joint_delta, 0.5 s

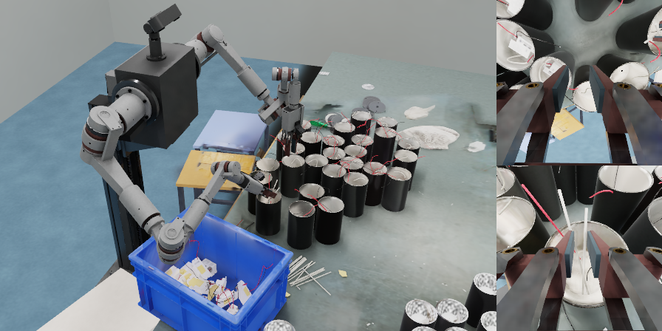R joints 157 -65 -163 -113 51 61 29, 417 14 159, 40 63 -67, 84 -54 -1, 16. L joints -133 -88 139 -113 -47 132 -48, 441 182 251, -1 -1 -100, -45 -89 1, 26. Camera 863 -1477 1347, -28 78 -56, 94 34 0

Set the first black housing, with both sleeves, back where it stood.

R523526569492583577470502 L500500500500500500500501
